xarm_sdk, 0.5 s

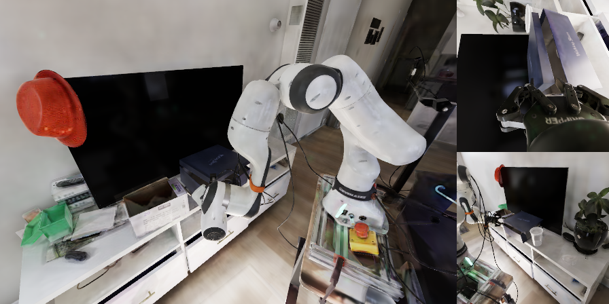R 532 142 162, 56 -79 -23, -13 20 -97, 60. Camera 147 682 742, 42 -74 -53, -86 -51 3
arm.set_servo_cartesian([532.2, 141.9, 161.6, -103.5, 0.5, -144.7])
arm.set_gripper_position(583)

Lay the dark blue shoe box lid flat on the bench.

arm.set_servo_cartesian([536.9, 133.7, 159.6, -105.7, -0.2, -144.4])
